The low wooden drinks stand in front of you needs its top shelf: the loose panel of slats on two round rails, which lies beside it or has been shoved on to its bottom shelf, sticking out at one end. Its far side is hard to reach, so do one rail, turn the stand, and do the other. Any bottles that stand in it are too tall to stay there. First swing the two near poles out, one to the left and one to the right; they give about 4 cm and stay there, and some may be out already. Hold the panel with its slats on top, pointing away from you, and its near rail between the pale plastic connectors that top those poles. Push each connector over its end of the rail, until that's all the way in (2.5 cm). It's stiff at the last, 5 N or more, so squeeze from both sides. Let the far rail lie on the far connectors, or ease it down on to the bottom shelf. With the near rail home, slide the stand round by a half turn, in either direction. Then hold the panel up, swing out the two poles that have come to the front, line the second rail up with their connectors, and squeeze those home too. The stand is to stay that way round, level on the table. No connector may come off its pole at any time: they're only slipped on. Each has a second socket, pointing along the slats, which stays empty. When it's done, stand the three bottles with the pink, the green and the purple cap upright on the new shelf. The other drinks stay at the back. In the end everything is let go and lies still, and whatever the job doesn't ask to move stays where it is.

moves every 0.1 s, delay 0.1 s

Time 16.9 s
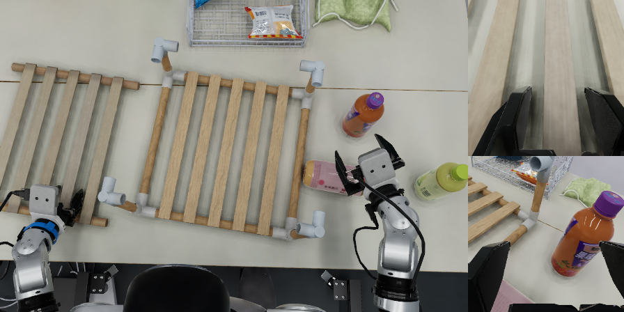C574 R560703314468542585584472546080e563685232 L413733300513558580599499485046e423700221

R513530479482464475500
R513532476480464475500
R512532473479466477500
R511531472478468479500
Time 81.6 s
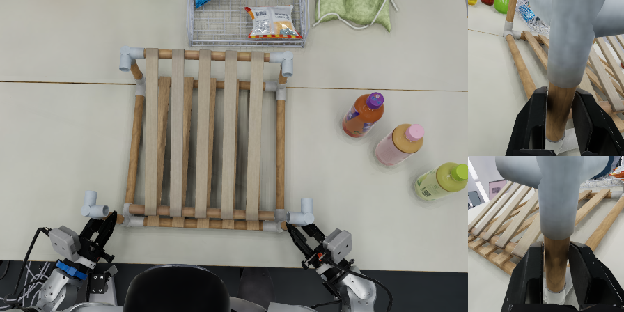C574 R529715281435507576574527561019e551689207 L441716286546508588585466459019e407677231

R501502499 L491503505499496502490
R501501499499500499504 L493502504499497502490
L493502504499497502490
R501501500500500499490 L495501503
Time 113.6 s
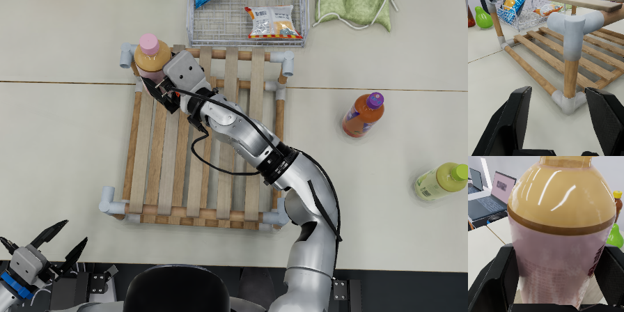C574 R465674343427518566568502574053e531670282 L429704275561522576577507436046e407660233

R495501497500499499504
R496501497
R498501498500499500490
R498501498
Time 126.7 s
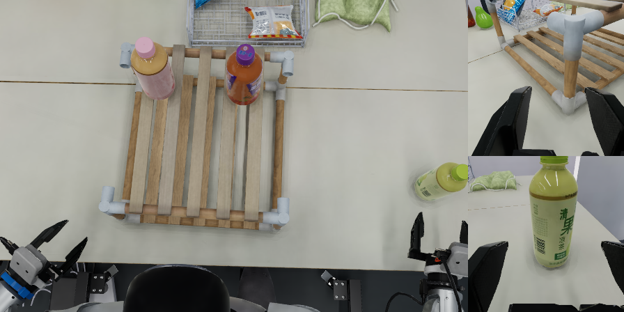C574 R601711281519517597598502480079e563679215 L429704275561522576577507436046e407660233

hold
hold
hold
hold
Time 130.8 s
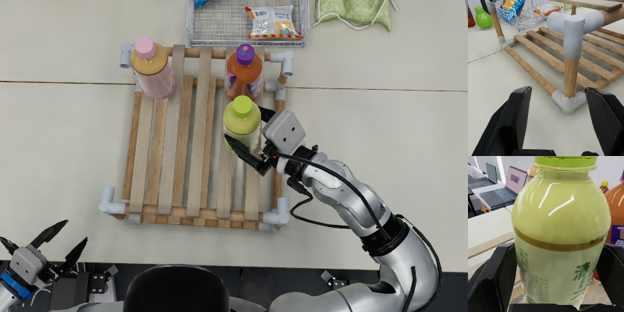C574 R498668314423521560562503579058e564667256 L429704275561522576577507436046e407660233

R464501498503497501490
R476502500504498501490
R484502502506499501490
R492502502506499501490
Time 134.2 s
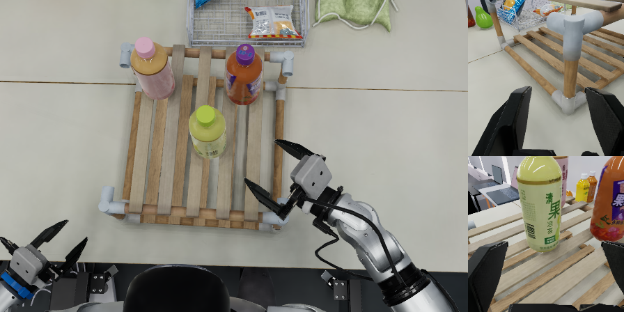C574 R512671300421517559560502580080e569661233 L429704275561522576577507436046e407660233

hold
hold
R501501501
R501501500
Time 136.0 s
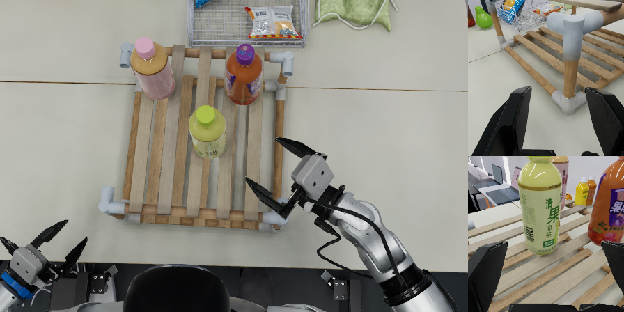C574 R512671300421518559561502580080e569661233 L429704275561522576577507436046e407660233

done
